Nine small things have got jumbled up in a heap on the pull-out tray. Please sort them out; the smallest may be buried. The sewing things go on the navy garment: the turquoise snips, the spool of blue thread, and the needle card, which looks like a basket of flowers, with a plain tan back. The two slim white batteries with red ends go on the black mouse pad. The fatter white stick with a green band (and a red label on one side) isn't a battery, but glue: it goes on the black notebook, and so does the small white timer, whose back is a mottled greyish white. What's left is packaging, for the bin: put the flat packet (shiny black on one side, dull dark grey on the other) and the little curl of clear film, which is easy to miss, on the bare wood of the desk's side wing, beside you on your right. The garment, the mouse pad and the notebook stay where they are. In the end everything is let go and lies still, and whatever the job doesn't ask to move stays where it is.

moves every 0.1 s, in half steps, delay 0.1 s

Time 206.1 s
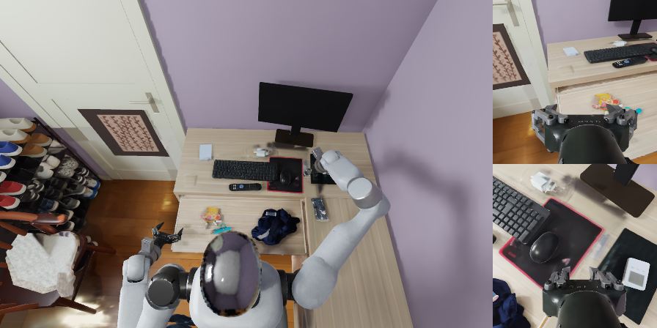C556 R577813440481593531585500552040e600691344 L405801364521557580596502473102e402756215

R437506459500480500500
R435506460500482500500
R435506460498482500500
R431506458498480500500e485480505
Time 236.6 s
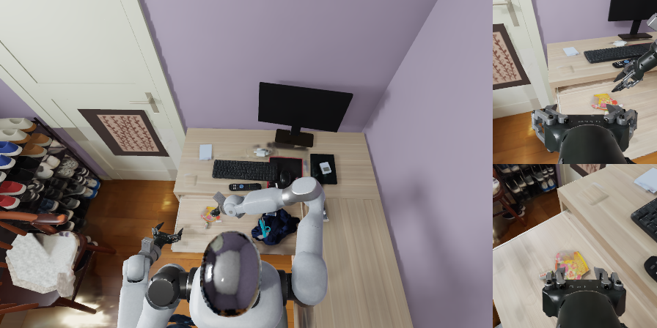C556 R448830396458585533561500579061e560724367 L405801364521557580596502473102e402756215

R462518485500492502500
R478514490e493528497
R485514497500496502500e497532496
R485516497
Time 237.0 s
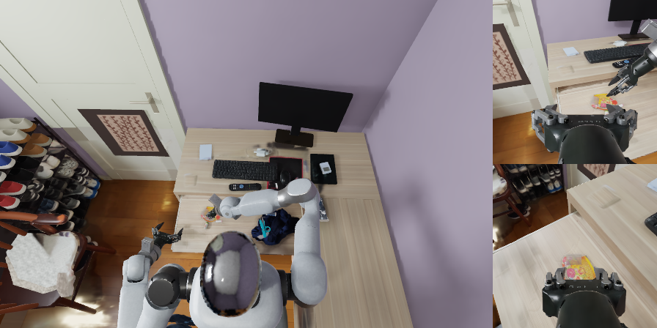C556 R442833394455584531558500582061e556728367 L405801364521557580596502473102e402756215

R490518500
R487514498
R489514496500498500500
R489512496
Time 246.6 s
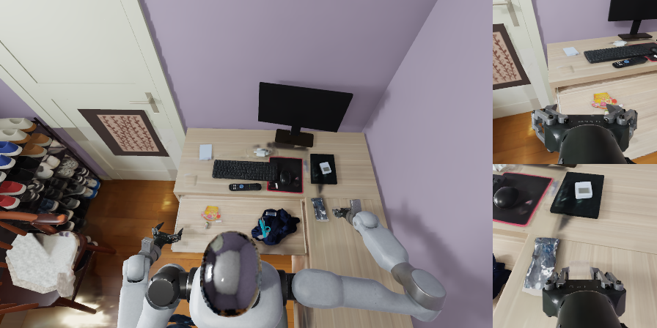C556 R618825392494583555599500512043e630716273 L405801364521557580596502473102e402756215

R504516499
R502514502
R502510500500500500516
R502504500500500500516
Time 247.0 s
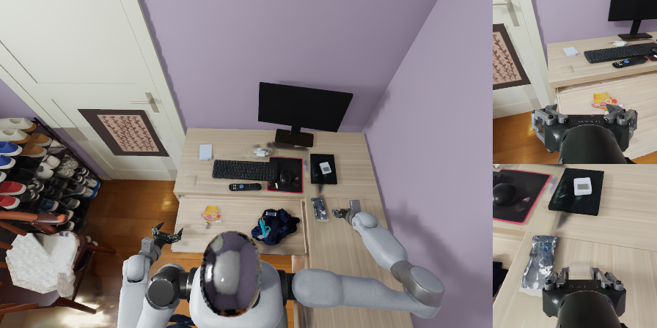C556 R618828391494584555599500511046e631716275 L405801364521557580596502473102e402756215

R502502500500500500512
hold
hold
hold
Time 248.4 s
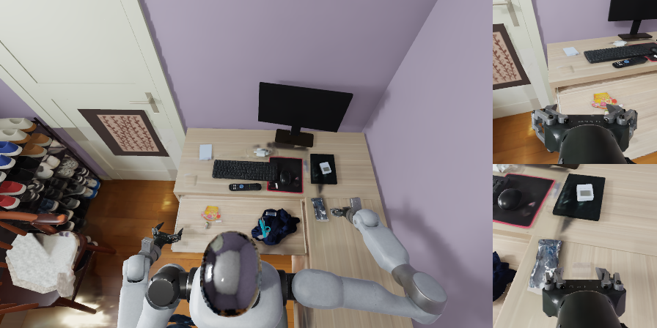C556 R613819391492584554599499515087e630716271 L405801364521557580596502473102e402756215

R427484504500486502514
R425496504500484500500
R425502502500484500500
R425506500498484500500
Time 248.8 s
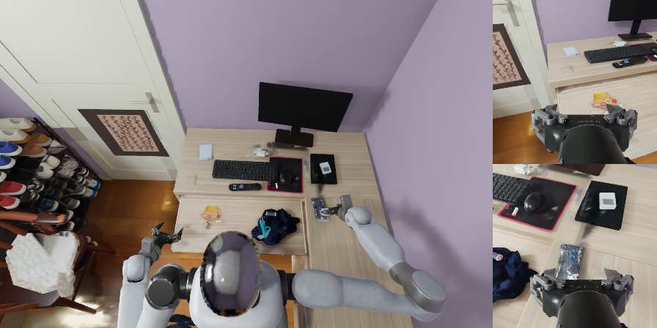C556 R599817392487584553597500525101e631716274 L405801364521557580596502473102e402756215

R424508498498484500500
R425508500498484498500
R424510498498484500500
R425508500498484500500
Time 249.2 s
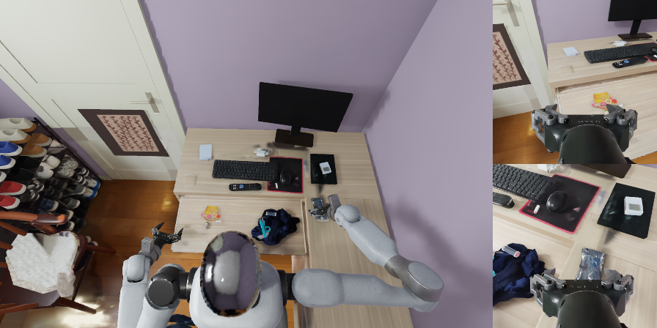C556 R585819393481585550593500536101e631715281 L405801364521557580596502473102e402756215

R426510498498484500500
R424508498500484500500
R426508498500484500500e497512537
R424508498498484500500e496516542
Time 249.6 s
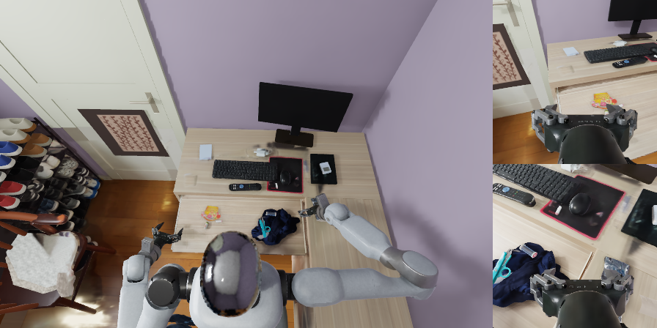C556 R571820393476585547589499546101e631715289 L405801364521557580596502473102e402756215

R425510500498484500500
R425508500498484500500
R427506500498484498500
R427506500498484498500
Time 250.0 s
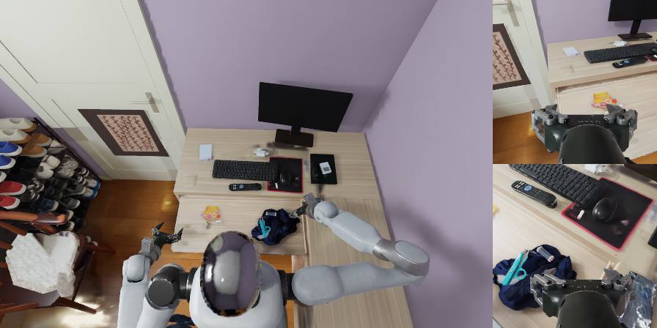C556 R556822393472586543583500555101e629717299 L405801364521557580596502473102e402756215

R425506500500484500500
R427508500500484500500
R427508500498484500500
R427506500498484500500
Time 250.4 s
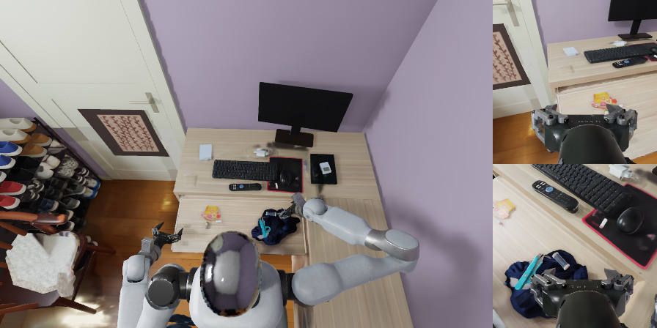C556 R541824393467586539576500565101e626718310 L405801364521557580596502473102e402756215

R431506501500486498500
R431508501500486498500e470492567
R429508502498484500500e467488570
R432506505500484498500
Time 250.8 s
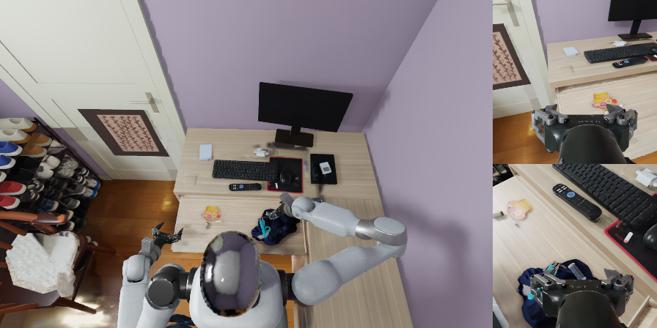C556 R528826393464586535570500571101e621719321 L405801364521557580596502473102e402756215

R432506505500486498500
R429508502500484498500
R431508503500484498500e453488564
R431508503500484500500e449482565
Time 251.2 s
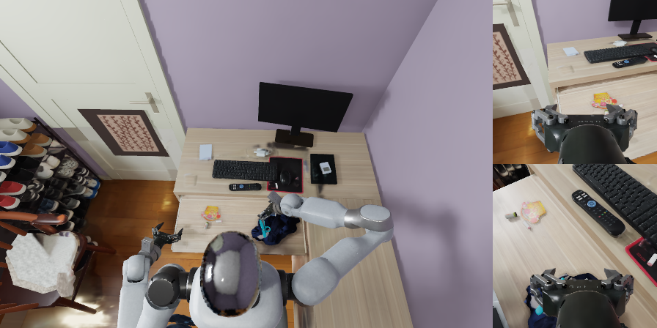C556 R514827393461587531562500579101e614719334 L405801364521557580596502473102e402756215

R434506505500484498500
R433508503500486498500
R429506504500486498500
R431508501498486498500e437484555
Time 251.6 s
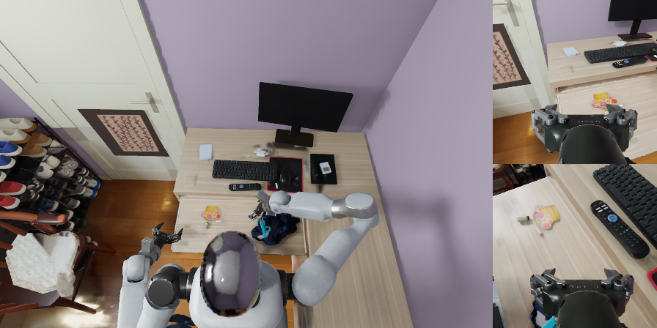C556 R498829394459587525551500586101e602717347 L405801364521557580596502473102e402756215

R429508504500484500500e431478556
R434506509502484498500
R434508505500486498500
R432506505500486498500
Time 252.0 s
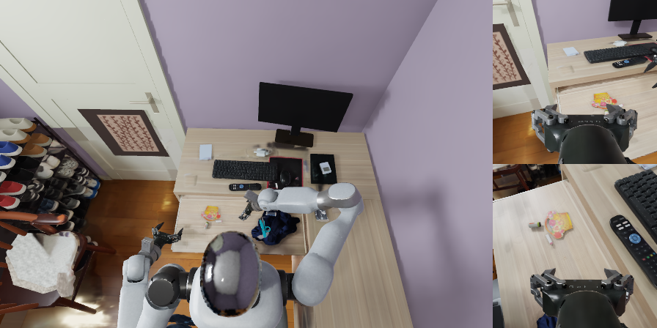C556 R484831394456588520542500591101e588715357 L405801364521557580596502473102e402756215

R431508503500484498500e426486539
R430508505500484500500e422482538
R434508509502486498500
R434508509502486498500
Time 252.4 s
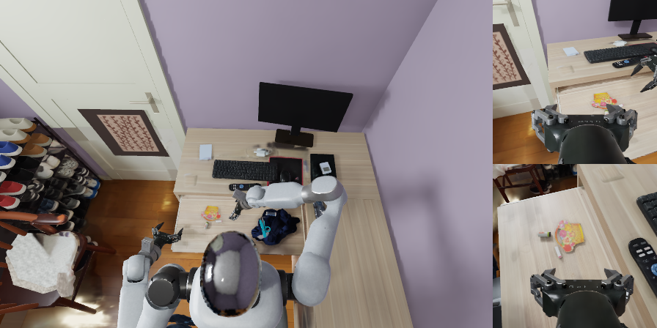C556 R471832394455588515532500595101e576714363 L405801364521557580596502473102e402756215

R431508503500486498500
R460506504500492498500
R464506505500494500500
R462510505500492500500
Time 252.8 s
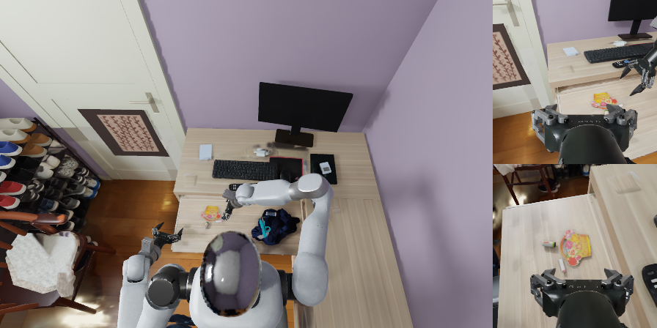C556 R460834394455589511524500597101e565715367 L405801364521557580596502473102e402756215

R458510502500490500500
R476506505
R485510505
R484514503500498498500
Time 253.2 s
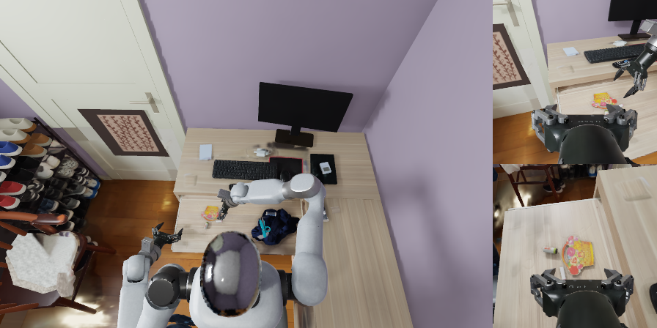C556 R453836395455589509520500598101e558717368 L405801364521557580596502473102e402756215

R484514501
R488510502
R490510502500498500500
R490510500
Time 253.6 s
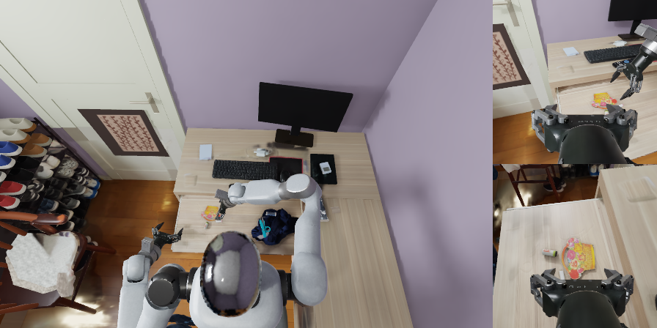C556 R451838395455589508518500598101e555719368 L405801364521557580596502473102e402756215

R490510502
R492510502
R494506501
hold
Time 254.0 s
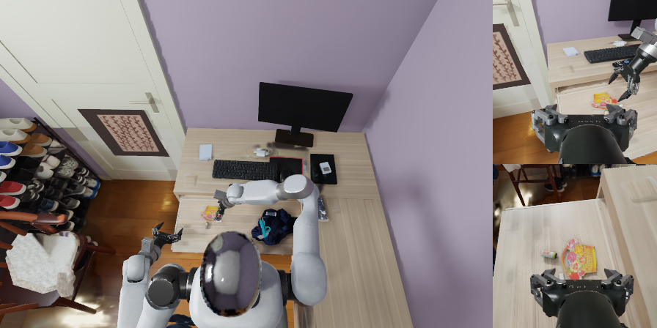C556 R449840395455589508517500598101e553720369 L405801364521557580596502473102e402756215

hold
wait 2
R490518502500498500500
R478538504502496500500
R476546505
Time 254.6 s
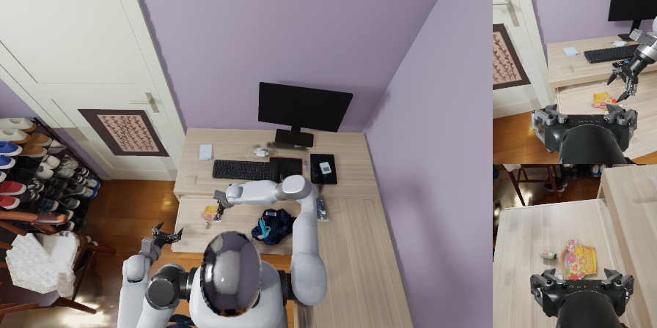C556 R446843396455589508516499599101e551723368 L405801364521557580596502473102e402756215

R478544504e480550494
R485532505e491546494
R488524500
R490514502
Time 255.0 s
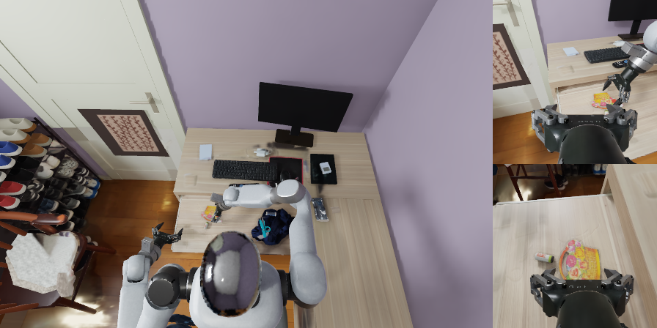C556 R443850396455589508516499599101e547730368 L405801364521557580596502473102e402756215

R494510501
R498502500500498500487
R498494500498498500487e510510498
R498494502500500500460e510510498
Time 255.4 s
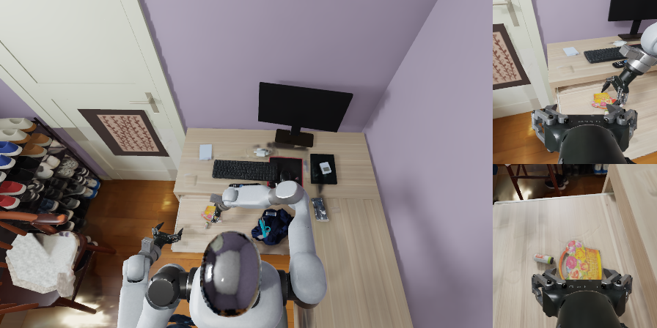C556 R442851396455589507514499599091e546732367 L405801364521557580596502473102e402756215

R500498502500502500460
R502500500500502500460
R500498500500500500460
R502500498498500500460
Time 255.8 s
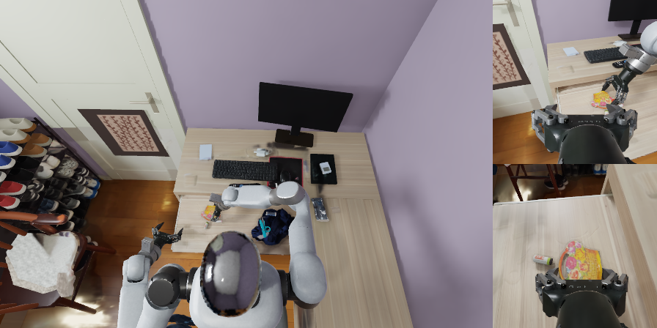C556 R442851396455589508515499599089e547733367 L405801364521557580596502473102e402756215

R504490497
R506480497
R507466493
R508462488
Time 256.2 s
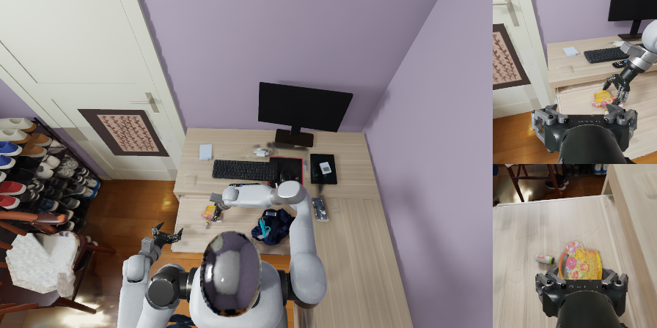C556 R443849396455589507515500599089e548732367 L405801364521557580596502473102e402756215

R506450491
R504440491
R499458496
R498484498
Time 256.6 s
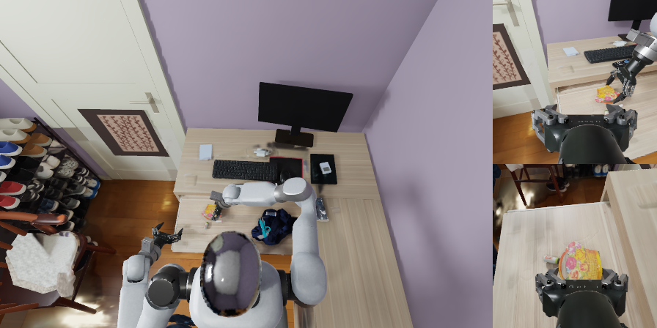C556 R444839394455589507515500599089e553726368 L405801364521557580596502473102e402756215

hold
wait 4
R524488497500508500490
R548476493500518500490
R563478488500524500490
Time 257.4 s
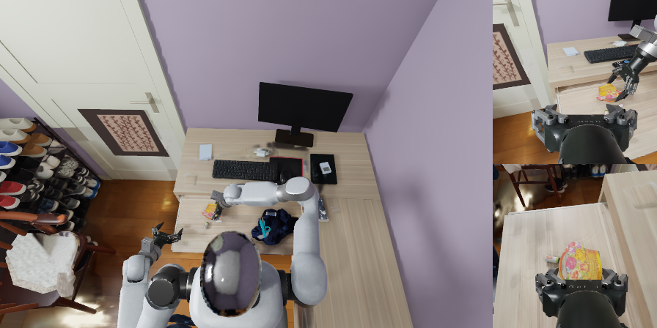C556 R448837394455589509520500598089e557725368 L405801364521557580596502473102e402756215

R563486480500524502490e565482487
R564494475498524502490e557478487
R570496480500524500490
R568498483500524500490
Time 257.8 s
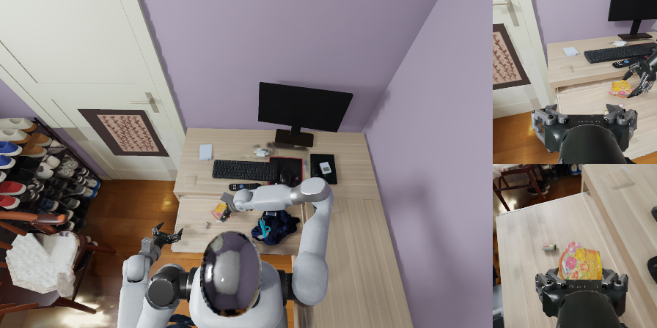C556 R461834392458589518538500592089e570722365 L405801364521557580596502473102e402756215

R565498479498526500490e550486482
R563500478498526500490e544480483
R568498483502524500490
R570500482500526500490
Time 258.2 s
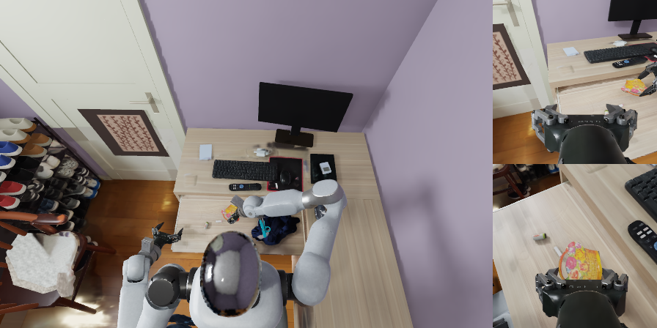C556 R475834389462589526556499583089e581720361 L405801364521557580596502473102e402756215

R567502479498526500490
R567502479498526500490
R567502479498526500490e549500468
R568502481500526500490
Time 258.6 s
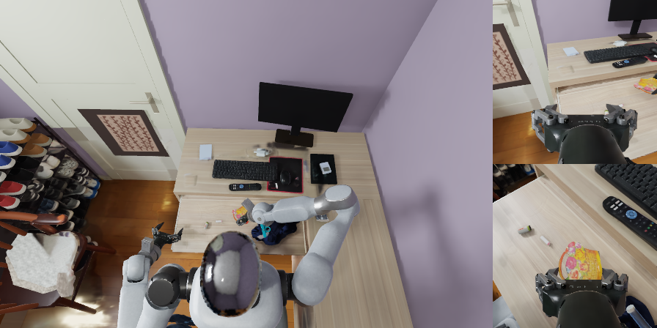C556 R490834386468589533571499571089e592721354 L405801364521557580596502473102e402756215

R568500481500526500490
R567500479498526500490
R566502481498526500490
R568502483500526502490e551520449
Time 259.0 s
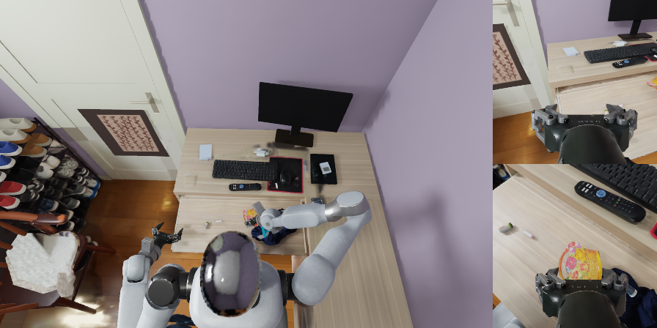C556 R506833383476589539584499554089e602721346 L405801364521557580596502473102e402756215

R568502481500526500490e552522445
R567502479498528500490
R564500482498528502490
R568500483500528502490
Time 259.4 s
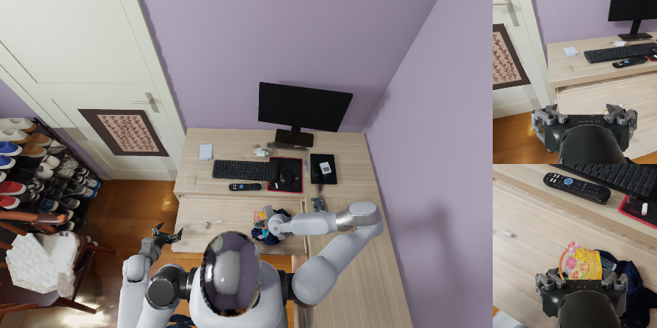C556 R520833380484589543593500536089e611724336 L405801364521557580596502473102e402756215

R568502483500526500490
R568506481498526500490
R566510483498528500490e532516445
R540508488500516500490e521516461
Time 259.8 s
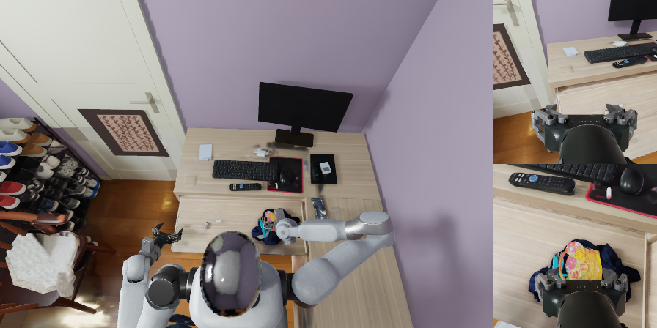C556 R532834378491589545598500519089e617724328 L405801364521557580596502473102e402756215

R531514490500514500490
R533520494500516500490
R537524491498516500490
R526516495500510500490
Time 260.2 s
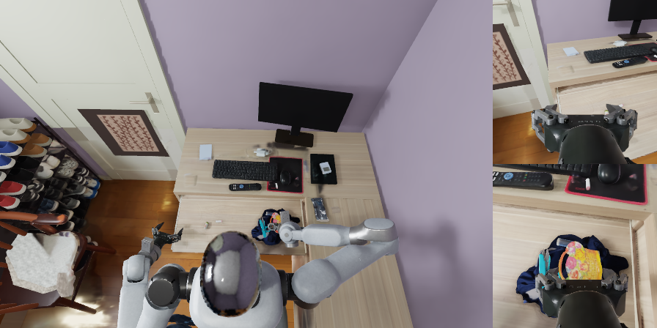C556 R540837376497589546600500507089e620726322 L405801364521557580596502473102e402756215

R514518497
R507522497
R507524497
R504520499
